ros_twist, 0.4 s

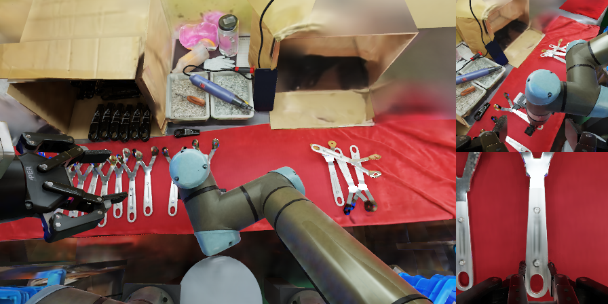R 315 80 45, 0 0 -100, 3 -100 0, 26. L 274 179 436, 33 -52 -78, -84 -54 1, 71. Camera 177 -1 788, 37 2 -93, 2 -100 -1

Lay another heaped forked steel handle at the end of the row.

right_twist: {linear: {x: -0.008, y: 0.010, z: -0.006}, angular: {x: 0.00, y: 0.00, z: 0.02}}
right_gripper: {position: 0.000}
left_twist: {linear: {x: 0.000, y: 0.000, z: 0.000}, angular: {x: 0.00, y: 0.00, z: 0.00}}
left_gripper: {position: 0.070}
